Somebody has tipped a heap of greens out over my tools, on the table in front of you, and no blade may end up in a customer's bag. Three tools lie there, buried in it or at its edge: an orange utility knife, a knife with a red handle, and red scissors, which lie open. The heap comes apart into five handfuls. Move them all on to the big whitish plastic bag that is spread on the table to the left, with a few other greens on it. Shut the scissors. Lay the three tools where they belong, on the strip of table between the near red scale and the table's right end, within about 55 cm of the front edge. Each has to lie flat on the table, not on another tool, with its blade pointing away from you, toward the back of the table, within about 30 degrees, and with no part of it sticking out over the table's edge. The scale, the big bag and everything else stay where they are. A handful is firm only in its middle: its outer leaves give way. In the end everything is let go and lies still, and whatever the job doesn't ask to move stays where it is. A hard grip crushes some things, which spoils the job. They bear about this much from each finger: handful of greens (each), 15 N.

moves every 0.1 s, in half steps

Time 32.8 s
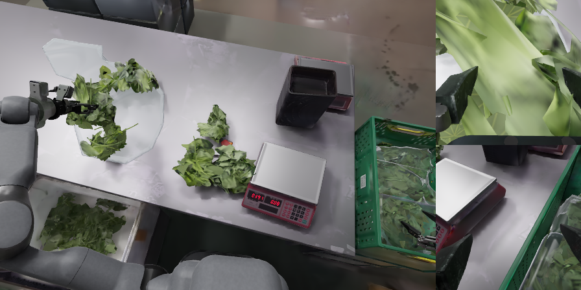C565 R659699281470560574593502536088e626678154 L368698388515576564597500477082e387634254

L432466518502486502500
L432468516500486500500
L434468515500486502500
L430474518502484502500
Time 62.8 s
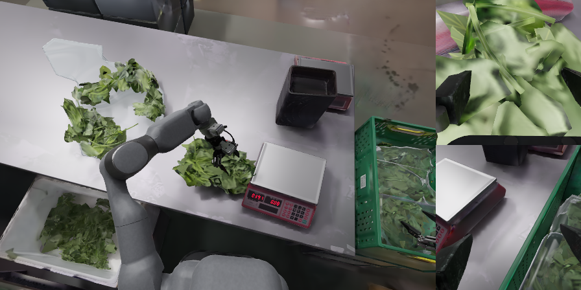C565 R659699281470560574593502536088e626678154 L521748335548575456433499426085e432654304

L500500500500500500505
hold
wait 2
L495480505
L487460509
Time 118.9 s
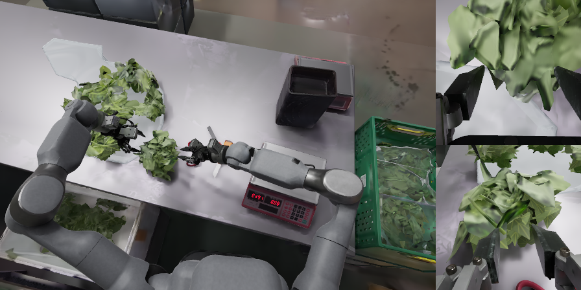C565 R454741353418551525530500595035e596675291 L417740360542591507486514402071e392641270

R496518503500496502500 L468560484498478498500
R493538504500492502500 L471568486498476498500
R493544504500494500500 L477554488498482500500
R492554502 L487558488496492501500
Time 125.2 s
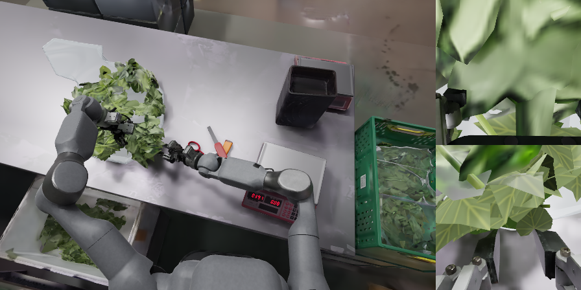C565 R426756367418537543547501588035e568696297 L401755376525596510485514402071e398652284

R473506520503502505500e473528497 L497538505
R479510518503502505500e484552491 L502540502
R483510518503502505500 L504540501
R500496508499502506500 L498526500
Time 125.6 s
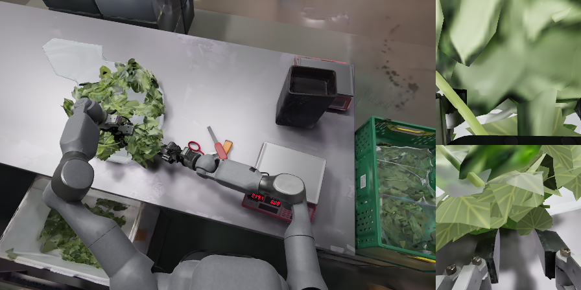C565 R424762369418537544547499588035e566705295 L398761377525596509484514402071e399657287

R516482501500504508500 L492512502
R532474498 L482504504e498530509
R540480494e536454509 L473500509e497532507
R545466489e543434510 L472490514
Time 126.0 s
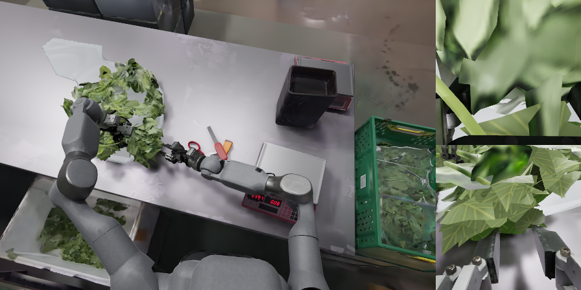C565 R429757368417534545549502587035e573703295 L396762377526596507482512402071e399662289

R552456485 L471486510
R545460489 L480486510
R556448483 L489462506
R571428476e575426489 L495434505
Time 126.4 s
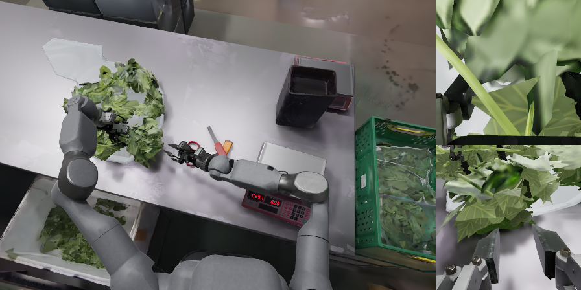C565 R439749364417534545548501588035e583694294 L394758378526596506482511402071e399661289

R583412479e586414481 L500400508
R581416477 L499388506
R560444482 L515406505
R536464489 L527438501e492470479
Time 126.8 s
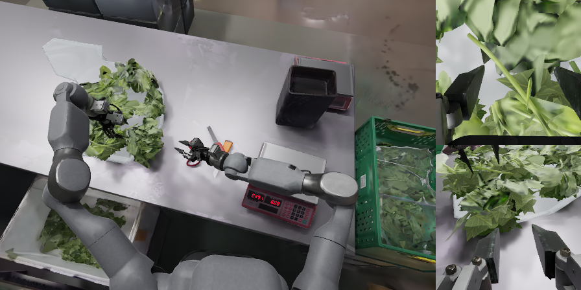C565 R453735361418534546548500587035e597682290 L395739378526596508483512402071e399654286

R520478490 L529464492e490478480
R517482493 L527470492
R511486496 L516476497
R506492499 L514486497
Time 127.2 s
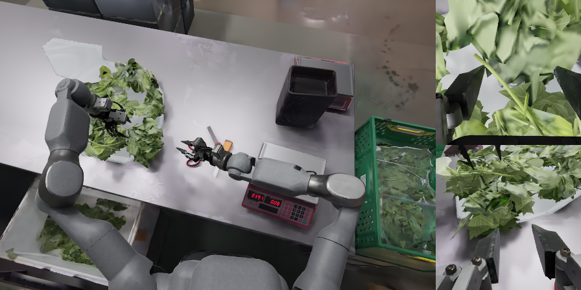C565 R456732360418534545548500588035e600680289 L401734377526596507482512402071e398650283

L511494496
L511498496
L507500494
L505500495e508484498
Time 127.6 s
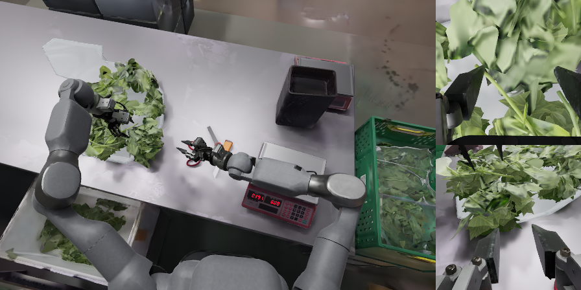C565 R456732360418534545548500588035e600680289 L404734376527596508482513402071e398648281

L503498495e510482500
L501498496
L502500498
L500500498
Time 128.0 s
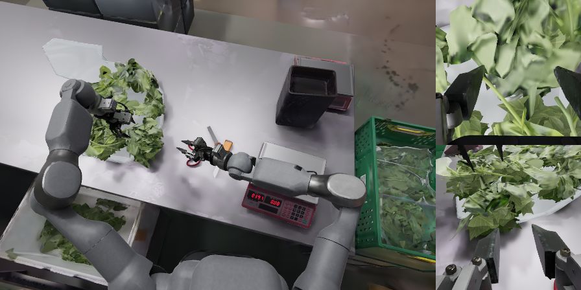C565 R456732360418534545548500588035e600680289 L406733375527596508482513402071e399646281

L496500499
L494500501
L492500502
L492500502
L494500501
L496500501
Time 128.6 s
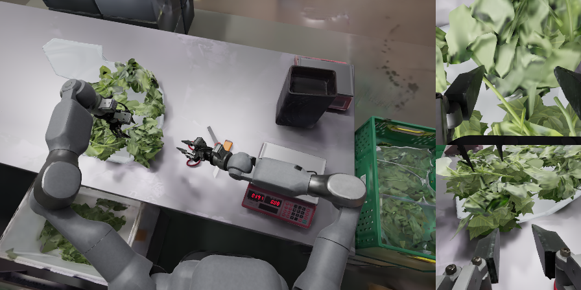C565 R456732360418534545548500588035e601680289 L406733375526596508483512402071e399645281

hold
hold
hold
R521498494 L512504487502508510510
R543494489 L526508476506516519509
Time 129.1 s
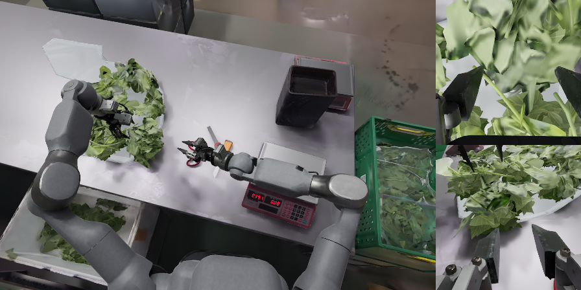C565 R458731359417534545548500588035e603679287 L405734374521597509480513403075e399643279

R563492487 L546508466504522522507
R570494484 L549510461505522524500
R558496486 L539508470504516518500
R553498489497502496540 L542508465504518518500
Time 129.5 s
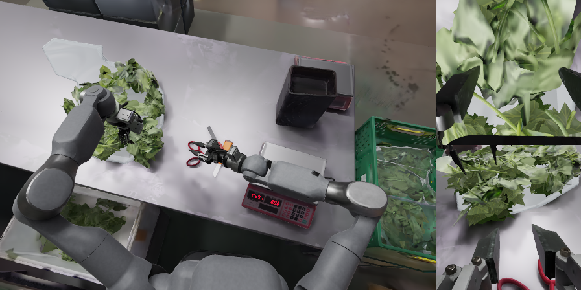C565 R470730357418534545548500588040e613677281 L412735369507599512466513407079e400635273

R553496487495504495540 L540512463505522525500
R559496488494508493540 L554512456506526527500
R558500486494508493525 L554514454506526527500
R556500485494508493514 L545520458506526527500
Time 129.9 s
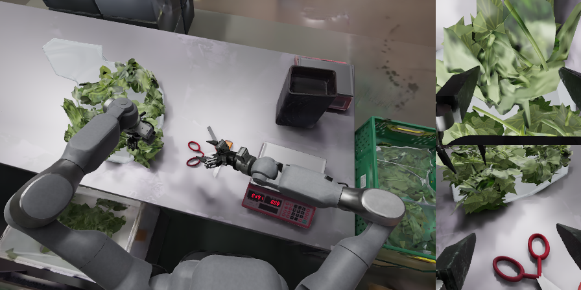C565 R481730354421540547552502585085e620673274 L419737363490598518450510414079e404627269

R558502486494508491506e532472465 L541524461504524528500
R556500487494508491500e530472465 L532532467508524527500
R559500488494510491500 L527538472511524526500
R559502488494510493500 L519548474513524524500
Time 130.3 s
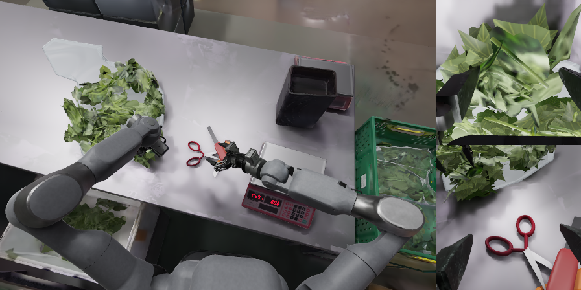C565 R493730351427547550557503582088e626669267 L424743360475592529435506424079e409622270

R559502488494508493500 L516552478513526524500e513502514
R559502488493508493500 L509558482513524524500e513510524
R559500488493510493500 L511564485513524522500
R556500487494508491500 L507566486513522522500
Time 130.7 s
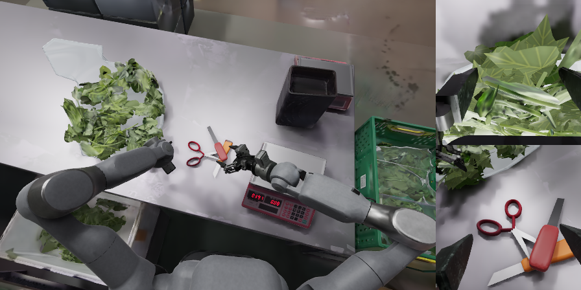C565 R504730349432553551562504578088e632667259 L425752360466582546423503436079e413624275

R556500487494508491500 L503568485512520520500
R557500488494510493500 L503572485504514511500
R559502488494510493500 L501576485497504505500
R559502488494508493500 L491550506
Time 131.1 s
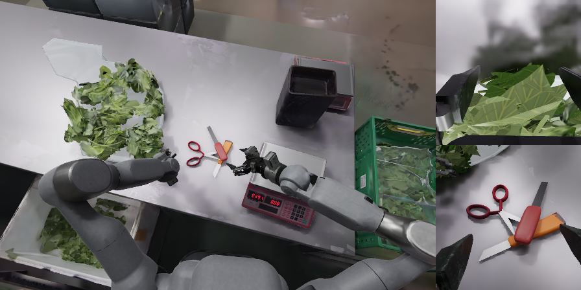C565 R516731346439559553567503574088e636666251 L425765358463578551419499442079e417629283

R559500488494508493500e516478460 L484528524
R559500488493510493500e512476461 L480508535e487516507
R559502488494510491500 L476504531e484514503
R559500490494508491500 L480490531
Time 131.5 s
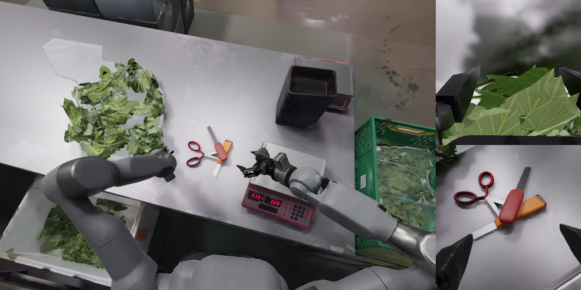C565 R527731343445565553571503570088e639663243 L421768363463578550418499442079e416632285

R559500488494508491500 L482478532
R559498488494510493500 L480470533
R557500488494510493500e508478460 L478466531
R557502488494508493500e505472462 L486494519
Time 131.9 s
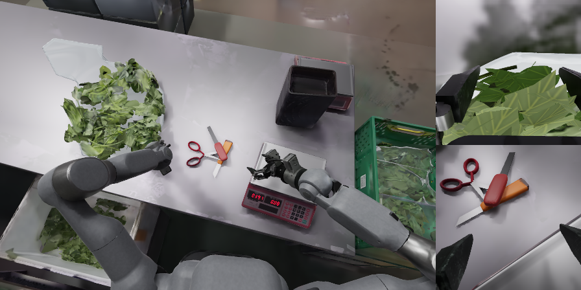C565 R539732341452570553575503566088e642662235 L418763369463578551418499442079e415632284

R561500488494508491500 L495526507
R561500488494510491500 L491520508
R557498488494510493500 L486490523
R557500488494508493500e503484465 L480468535
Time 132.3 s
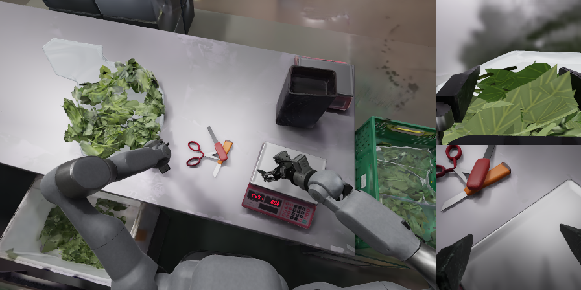C565 R550732337459575552579501561088e643661228 L416765372464578550418499442079e415633285

R559500490494508493500e501476465 L478468533
R559500490494510491500 L497482505
R553500491494510493500 L516496478
R532500498497506496500 L529490460500502500509e491488484
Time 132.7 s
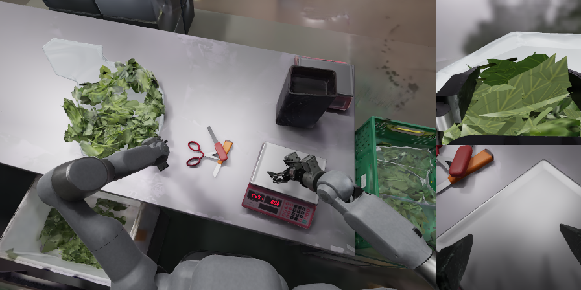C565 R561732335465578551582500557088e643656223 L415761372463577551419499442080e414631282

R514500499e489462494 L531474461500502500509e489478474
Re486458501 L524446479500502498507
R506502501 L517430493
R502502502 L509426502
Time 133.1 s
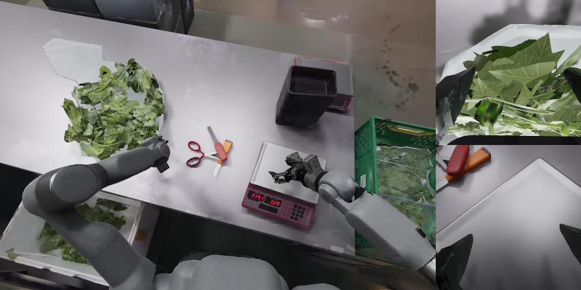C565 R561732335465579551583500556088e641650222 L418751368463578551418499442088e412625276

Re484464503 L506434501
Re478450502 L505444497
R506502501 L506450499
L504462497
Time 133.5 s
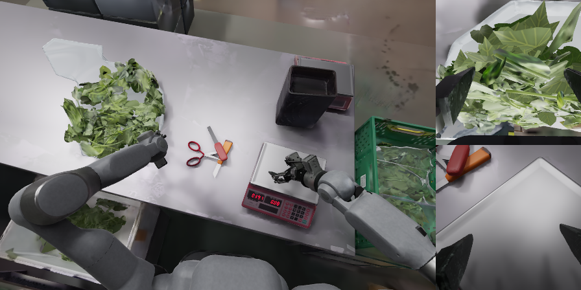C565 R561732335465579551583500556088e639645222 L418740368463578551418499442088e411621270

Re476452501 L504470499e488496482
Re470440502 L504476497e487498486
R508500500 L508480500
L509480502
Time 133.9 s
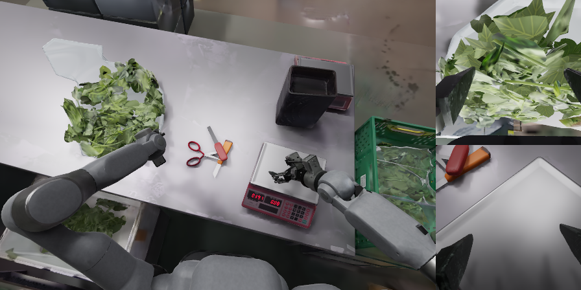C565 R562732335466579551583500556088e636639223 L417736368463578551418499442088e410620267

Re470450504 L508484500
Re462440506 L506484501
R506500499 L506484501
L506484501
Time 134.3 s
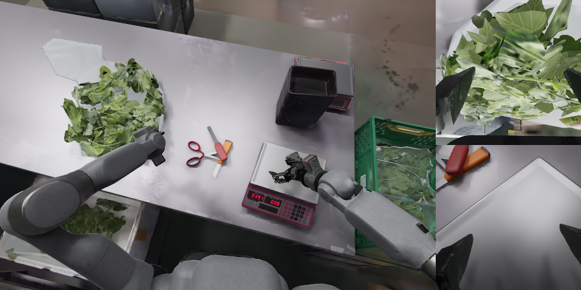C565 R562732335466579551583500556088e632634223 L417733368463578551418499442088e410619265

Re472462504 L506488501
Re473462506 L507492503
L506496501
L506496501
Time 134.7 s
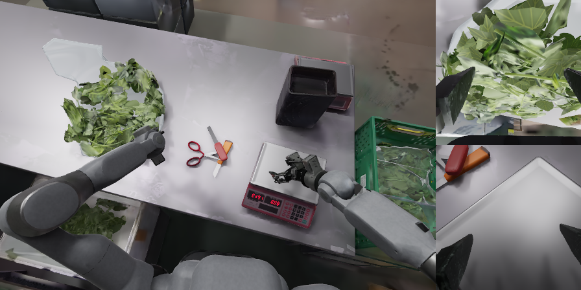C565 R562732335466579551583500556088e630630223 L417732368463578551418499442088e410619265

L506498501
L506498501
L506498501
hold
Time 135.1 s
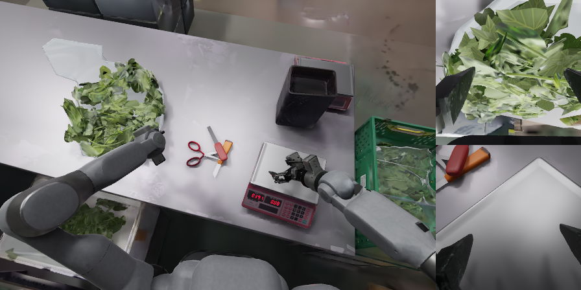C565 R562732335465579551583500556088e629629224 L418732368464578551418499442088e410619265

hold
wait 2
R484500509
R467500517498504498500
R448500527497506496500e449458561
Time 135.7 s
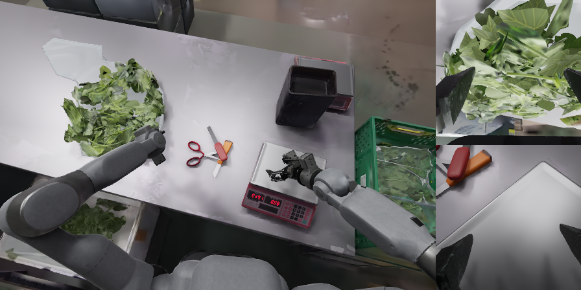C565 R557732337466579551584501554088e626627228 L418732368464578551418499443088e410619265

R435500532497504496500e439456572
R446502527499502496500
R446502527499504496500
R441502530497506496500
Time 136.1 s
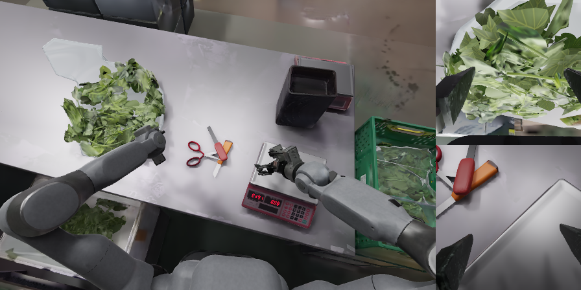C565 R546732343470581551587500550088e616620240 L418732368464578551418499443088e410619265

R435500532497504496500
R435500533497506496500
R433500534497506496500
R433498534498504498500
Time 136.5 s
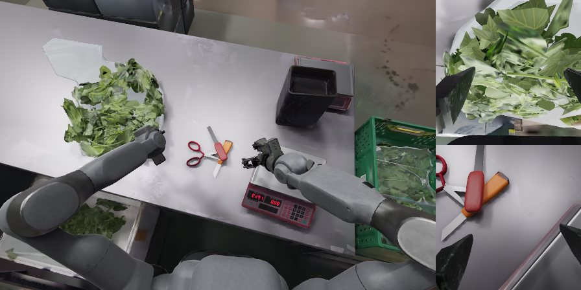C565 R534732349474582550589500546088e604617251 L418732368464578551418499443088e410619265

R433502534498504498500
R434508536499506496500
R435510533499506496500
R437520531498506498500
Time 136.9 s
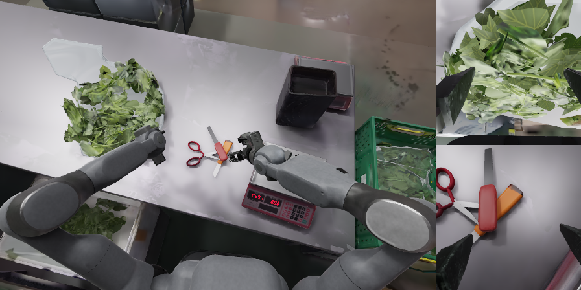C565 R522734355478584550591500541088e592617261 L418732368464578551418499443088e410619265

R437528531498508498500e471542567
R440532528495506497500e483554569
R445538519494504501500
R458538517496506501500
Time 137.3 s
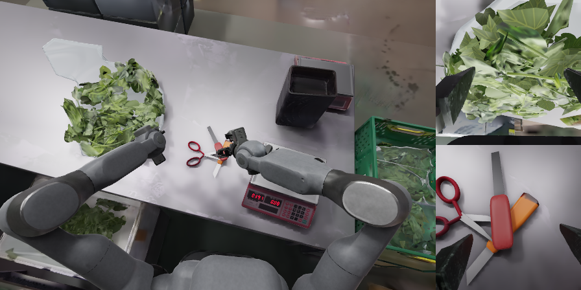C565 R512740360481585549593499537088e587625272 L418732368464578551418499443088e410619265

R472536512e499550543
R476526511500502498500e514556540
R479522506496504503500
R482518504
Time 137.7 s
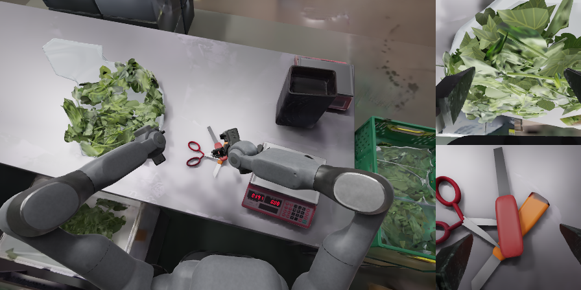C565 R508745362483586549594499535088e587633279 L418732368464578551418499443088e410619265

R489516506e517544523
R491514504e525552523
R490514502498502502500
R492512502
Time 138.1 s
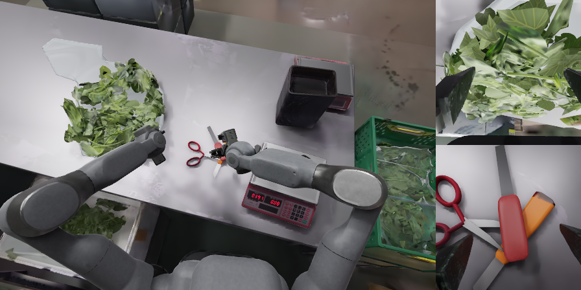C565 R507748363483586549594499534088e589639282 L418732368464578551418499443088e410619265

R495510505500502500500e513538516
R493510504e516546517
R494508501
hold
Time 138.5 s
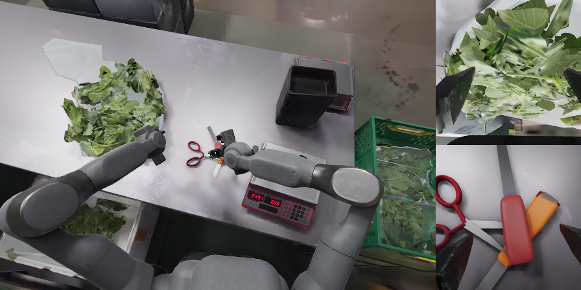C565 R505749363483586549594499534088e590644285 L418732368464578551418499443088e410619265

hold
hold
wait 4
R497516507498498500478
R494532511498496500478
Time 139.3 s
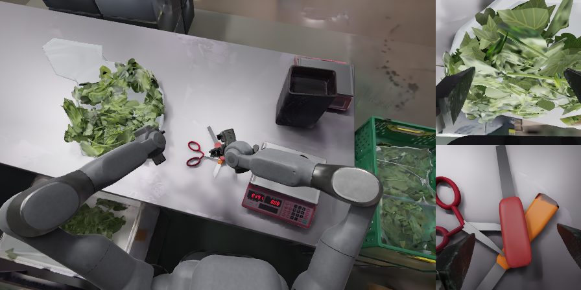C565 R505751364483586548594500534077e591646285 L418732368464578551418499443088e410619265

R495544513498494500483
R494544509498492500495e503540516
R497534507e507536513
R495526503
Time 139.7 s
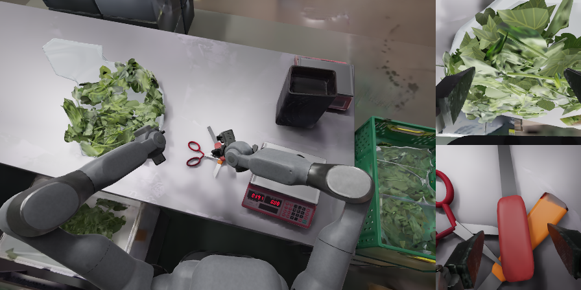C565 R505758367481586547593500538067e590652288 L418732368464578551418499443088e410619265

R495520503
R495520503
R494514501
R496512501
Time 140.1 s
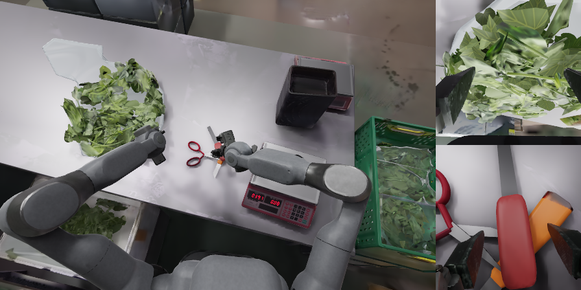C565 R504760367481586547593500538067e590654289 L418732368464578551418499443088e410619265

R496512501
R496516501
R496516501e501518506
R496514501e501520506
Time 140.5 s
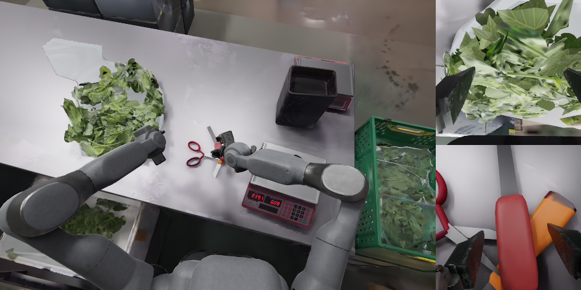C565 R504763368481586547593500538067e590656290 L418732368464578551418499443088e410619265

R496510499
R498504500500500500460
R500500500500500500460
R500500500500500500460
